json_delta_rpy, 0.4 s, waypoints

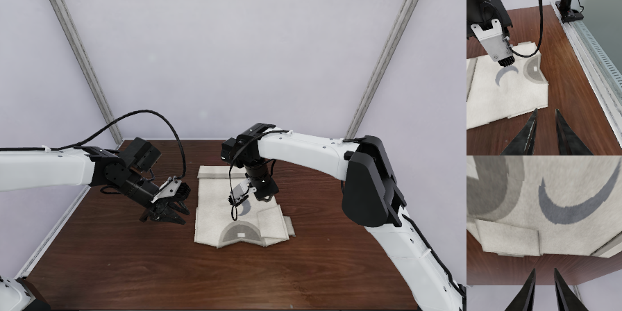R 326 -99 74, 14 -29 -95, 95 32 4, 26. L 216 136 125, -14 -73 -67, -98 20 -2, 26. Camera -79 6 575, 77 0 -63, 0 -100 0

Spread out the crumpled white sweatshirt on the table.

{"right": {"position": {"x": -10.6, "y": -12.9, "z": -4.2}, "rotation": {"roll": -2.9, "pitch": 2.5, "yaw": 0.7}, "grip": 0.27}, "left": {"position": {"x": -8.5, "y": -0.7, "z": -9.0}, "rotation": {"roll": -0.9, "pitch": 1.8, "yaw": -1.4}}}
